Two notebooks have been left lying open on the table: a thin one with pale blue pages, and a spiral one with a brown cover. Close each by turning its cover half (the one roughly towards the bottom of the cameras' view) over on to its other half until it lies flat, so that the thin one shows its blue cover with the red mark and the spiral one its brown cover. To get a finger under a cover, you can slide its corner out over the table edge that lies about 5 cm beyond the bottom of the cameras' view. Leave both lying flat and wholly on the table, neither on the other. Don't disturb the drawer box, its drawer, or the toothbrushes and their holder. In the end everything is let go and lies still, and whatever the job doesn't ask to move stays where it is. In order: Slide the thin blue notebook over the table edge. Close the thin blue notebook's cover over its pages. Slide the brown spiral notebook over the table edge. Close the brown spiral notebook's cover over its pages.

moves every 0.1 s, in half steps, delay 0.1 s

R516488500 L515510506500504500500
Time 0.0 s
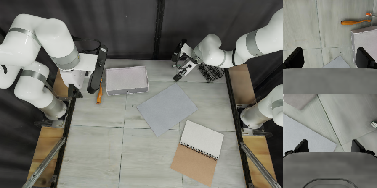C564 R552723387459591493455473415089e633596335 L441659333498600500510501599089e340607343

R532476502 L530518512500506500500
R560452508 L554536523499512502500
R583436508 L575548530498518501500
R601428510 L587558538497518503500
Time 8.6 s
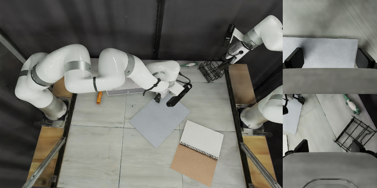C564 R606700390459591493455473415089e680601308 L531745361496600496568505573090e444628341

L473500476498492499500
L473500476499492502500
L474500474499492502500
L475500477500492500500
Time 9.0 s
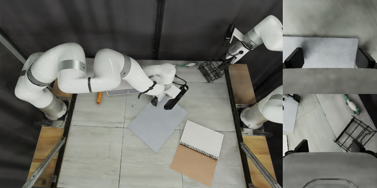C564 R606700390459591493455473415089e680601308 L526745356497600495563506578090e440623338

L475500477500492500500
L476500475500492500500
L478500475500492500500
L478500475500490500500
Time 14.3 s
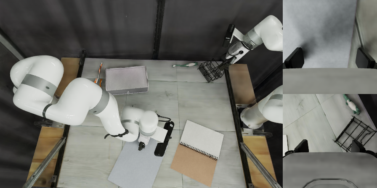C564 R606700390459591493455473415089e680601308 L506745299498600495540505591090e427614317

hold
L500498500
L500496500
L498498493
L494498484
L491498479
L492498477
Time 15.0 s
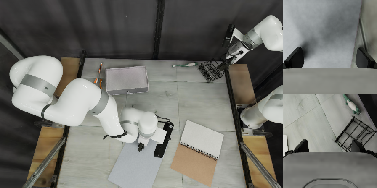C564 R606700390459591493455473415089e680601308 L505745297498600495540505592090e427614317

L492498477
L490500477
L490500477
L490498477
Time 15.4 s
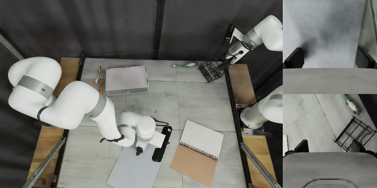C564 R606700390459591493455473415089e680601308 L503745293498600495539505592090e426614315

L490498477
L490498477
L493498481
L494500484500500500500
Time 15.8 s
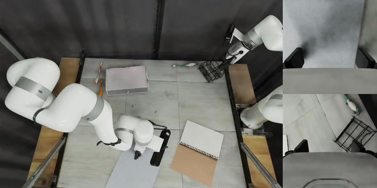C564 R606700390459591493455473415089e680601308 L501745288498600495540505592090e425613314

L498498491
L499498496
hold
hold
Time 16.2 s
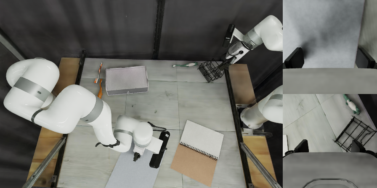C564 R606700390459591493455473415089e680601308 L500745287497600495539505592090e424613314

R484504490501500498500 L502478501
R468508479501500496500 L503458503
R442516455502496492500 L508442469510500494500
R423522440503494490500 L507436436520500489500
R410530426504492486500 L509456390524504486500
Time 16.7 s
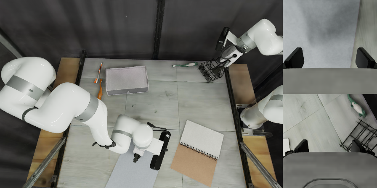C564 R595702383462592494453476415089e677600311 L500735281500600503539497592090e420612310

R403530422504492486500 L516478378529500485500
R402532418504490485500 L513490367529504485500
R401532422504492485500 L516488363527504484500
R399532421504490486500 L518488364529502485500
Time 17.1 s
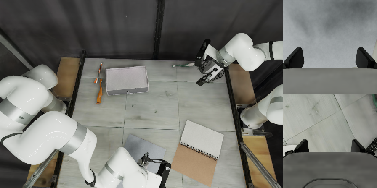C564 R574708368471596496453483414089e666596318 L501732255510596526537472589090e418623294

R397530421504490486500 L519488360529504485500
R397530421504492486500 L514502369524504486500
R396530423504492486500 L513512388518504486500
R440518453502494492500 L508512430509504490500
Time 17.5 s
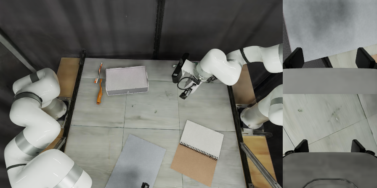C564 R553714352481598499454490412089e648594325 L502733232517587546534451580090e420646279

R436516452502494494500 L503516457502504494500
R411524439503498488500 L497520474503502497500
R393528420501492488500 L498518483
R393526422501494490500 L502504492e504524501
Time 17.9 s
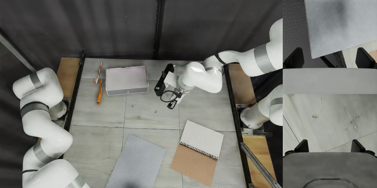C564 R534719338490599500456496410089e627598330 L501737225520586547535448578090e423663276

R392526424503494488500 L505494497
R390528423503494488500 Le502506501
R388528423503496490500
R388526424503496490500
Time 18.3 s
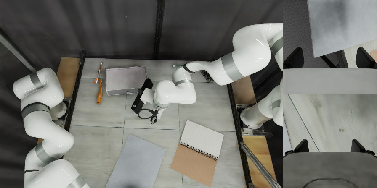C564 R516724324499600503458502409089e609608331 L502736225521586547534448578090e423665276

R391536427502496494500
R394546432
R435566458
R467578483
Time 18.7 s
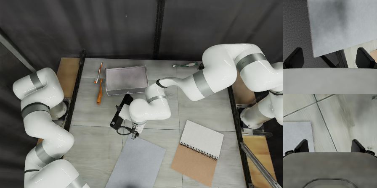C564 R496736310501600503460503408089e591624327 L502736225521586547534448578090e423665276

R494562500
R501540502
R498514499
R500506500
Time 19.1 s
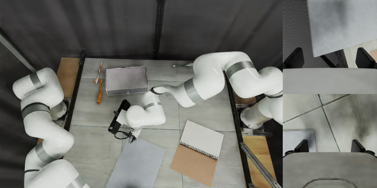C564 R496743311501600503460504408089e588629326 L502736225521586547534448578090e423665276

hold
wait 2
R499502502 L502512507
R499504502 L505522512
R500506500 L504534522
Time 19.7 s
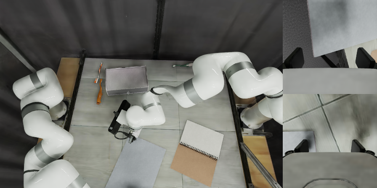C564 R495743311501600503460504408089e587630326 L503738226521586547534449579090e423663276

R500506500 L506540524
R500504500 L503534521
R502506501 L502524515
R502506501 L502510507
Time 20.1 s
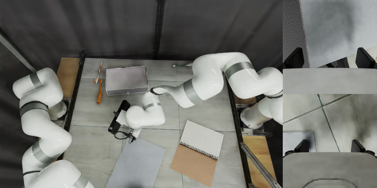C564 R495743311501600503460503408089e587630326 L504745229521586547535449579090e423661276

R504506501 L501502504
R504506501
R504504501
R504504501
R504506501
R504506501
R504504501
R504504501 L504500509
R504506501 L507500519
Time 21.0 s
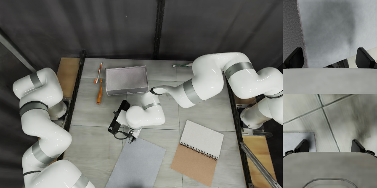C564 R495744311501600503460503408089e587630326 L504745230521586547535449579090e422659277

R504506501 L506486518
R504504501 L501472511
R504504501 L503456505
R504506501 L504448507
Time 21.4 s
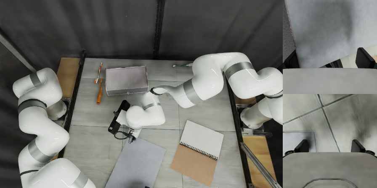C564 R495744311500600503460503408089e587630326 L505740233521586547535449578090e422653277

R504506501 L507440514498498499500
R504504501 L509434521
R504504501 L514430533
R504506501 L516430540
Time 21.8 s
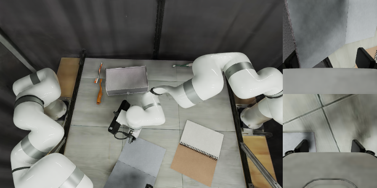C564 R495744311500600503460503408089e587630326 L507727237521586546534449579090e420644280

R504506501 L520436549
R504504501 L521440553498498501500
R504504501 L523452562493498504500
R504506501 L523460568488500505500
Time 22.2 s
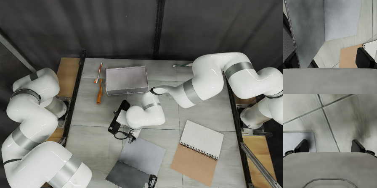C564 R495744311500600503460503408089e587630326 L512714247520588544535452580090e419632286

R504506501 L521472576488498507500
R504504501 L519482577485498508500
R504504501 L518496579485498508500
R504506501 L514504580486498507500
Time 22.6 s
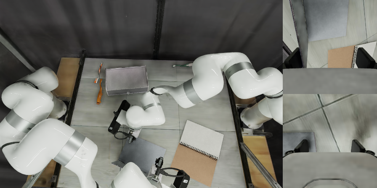C564 R495744311500600503460503408089e587630326 L517710263515593534537463585090e420622296

R505500503 L512518578486498507500
R507496506 L510526577485498508500
R514484526 L511538573487498509500
R519472544 L509544567488498507500
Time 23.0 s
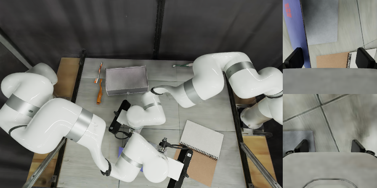C564 R497742314501600503460504408089e590626328 L521716280510597522539476589090e422616305

R531466570 L506556555486500507500
R543466586 L503564551485500508500
R563468589 L499572541487498509500
R578468579 L498574531488498507500
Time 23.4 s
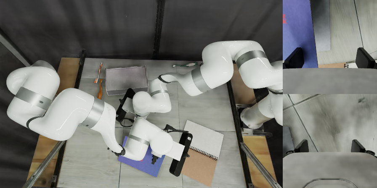C564 R505736329501600503460503408089e596618331 L523727289506599512539486591090e426617309

R580474559 L495566517490500508500
R573478546 L495558511490500508500
R552486530 L499546504493500504500e525516515
R534492521 L499538504
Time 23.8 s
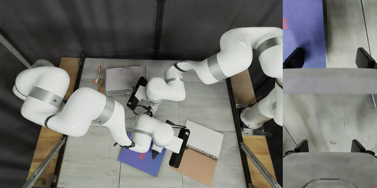C564 R519731339501600504460504408089e606609334 L523739293503600506539494592090e432621312

R516496509 L497528495
R506498502 L499522498
L500510500
hold
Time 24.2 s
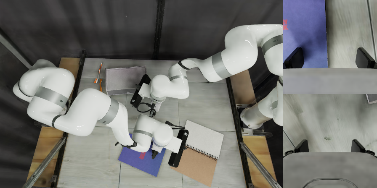C564 R521731340501600504460504408089e608608334 L523743293502600505539494592090e434623312

hold
hold
R518500496 L497482495
R535500493498500499500 L495464495
R568500487496500499500 L473442491
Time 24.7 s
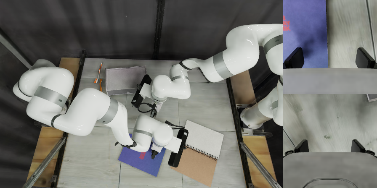C564 R524731339501600503460503408089e612605334 L522740292502600505540495592090e431620313

R589500484496500501500 L449430490
R611502478496500501500 L417430486
R623504473496500501500 L395440491
R624504461496498499500 L385446490
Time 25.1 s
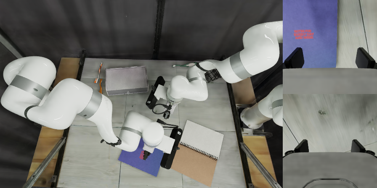C564 R548731334499600499460498409089e627598330 L503724289502600505539494592090e416607318

R623504452496498499500 L384446492
R614504439496498501500 L398452494
R611506434496498501500 L410458495
R605510426496496501500 L437472496
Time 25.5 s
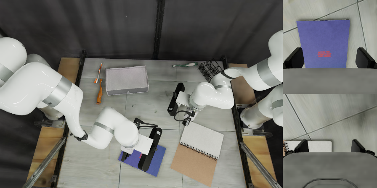C564 R568731322498600495459494409089e641594325 L485716287502600505539494592090e402599324

R599512423 L460482495
R581528437498496499500 L482492499
R562542452 L494498498
R540544475
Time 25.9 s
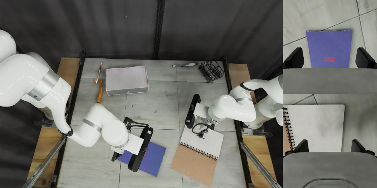C564 R584737309496600493460492409089e648594322 L480713287502600505539494592090e397597327

R517538492
R506522500
R504508499
hold
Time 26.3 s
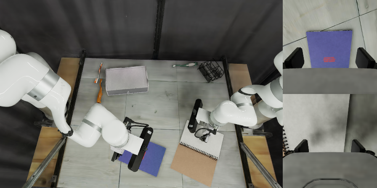C564 R586741308498600493461493408089e643594322 L480713287502600505539494592090e397597327

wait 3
R501508498
R499514496
R502514494
R500510494
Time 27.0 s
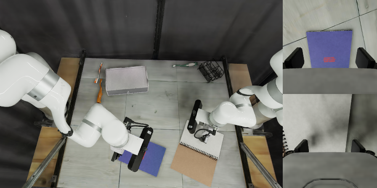C564 R585743307497600493461492408089e640594322 L480713287502600505539494592090e397597327

R498506493
R496502491
R496500491
R495500488
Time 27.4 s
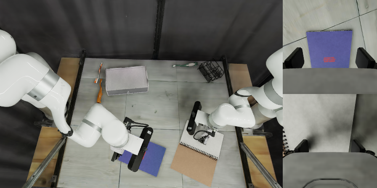C564 R585744306498600493461493408089e638595322 L480713287502600505539494592090e397597327

R495500488
R495500488
R494500484
R491500479
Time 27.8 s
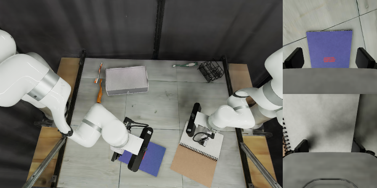C564 R583744303498600493461493408089e636595322 L480713287502600505539494592090e397597327

R490500475
R489500472
R485500469
R484498469
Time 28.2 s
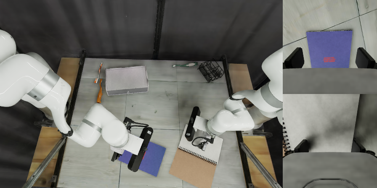C564 R581744298498600493461493408090e634596321 L480713287502600505539494592090e397597327

R484498469
R484500467
R486500467
R485500469
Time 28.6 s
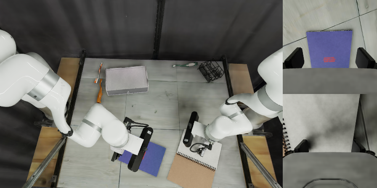C564 R579744291498600493461493408090e631597320 L480713287502600505539494592090e397597327

R484500469
R484500467
R484500467
R484500467
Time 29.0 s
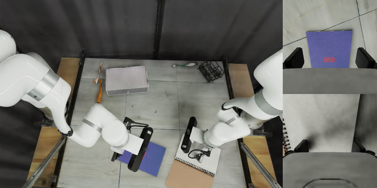C564 R576744284498600493461493408090e628598318 L480713287502600505539494592090e397597327

R486498474
R489498478
R495500488
R497500495
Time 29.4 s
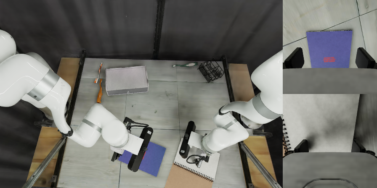C564 R574744280498600493461493408089e626598317 L480713287502600505539494592090e397597327

hold
hold
R501482502
R501466504
R494446478511500499500
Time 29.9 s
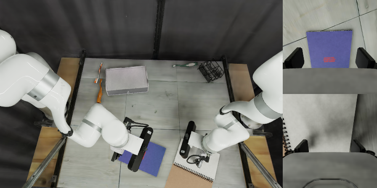C564 R574740281498600493461493408089e628598317 L480713287502600505539494592090e397597327

R492434454522500494500
R473446408527496493500
R470472380532498490500
R475486363532496488500
